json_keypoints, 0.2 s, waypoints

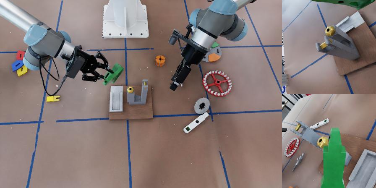R 448 -86 134, 17 76 -62, 49 -61 -62, 38. L 546 165 200, 47 -45 -76, -72 30 -62, 88. Camera 863 -5 804, -43 7 -90, 7 100 4
{"right": {"points": [427.1, -177.3, 208.4, 433.7, -67.9, 151.7, 462.1, -103.1, 116.2]}, "left": {"points": [490.4, 219.2, 291.5, 507.3, 181.5, 166.7, 585.1, 148.9, 233.4]}}

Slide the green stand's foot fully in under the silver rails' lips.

{"right": {"points": [427.8, -173.2, 189.7, 433.3, -71.5, 125.4, 449.3, -79.8, 116.8]}, "left": {"points": [490.5, 219.4, 291.3, 508.5, 180.9, 167.0, 585.3, 148.8, 234.0]}}
